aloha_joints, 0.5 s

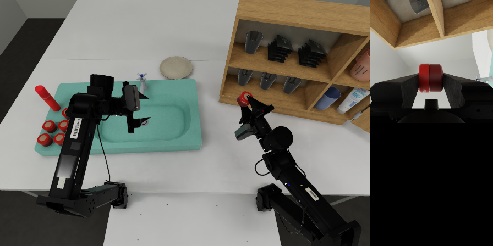R joints 19 43 28 29 -4 -76, 285 -183 256, 88 41 25, 12 32 -94, 36. L joints -5 69 86 -69 35 73, 252 172 246, 44 -63 -64, 87 14 47, 67. Camera -193 29 837, 54 1 -84, 1 -100 0
[-0.088, 1.196, 1.496, -1.210, 0.608, 1.279, 0.77, 0.336, 0.753, 0.489, 0.505, -0.078, -1.320, 0.41]

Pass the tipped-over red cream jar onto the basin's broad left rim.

[-0.362, 1.498, 1.850, -1.296, 0.649, 1.682, 0.77, 0.590, 0.911, 0.584, 0.468, -0.194, -1.951, 0.27]
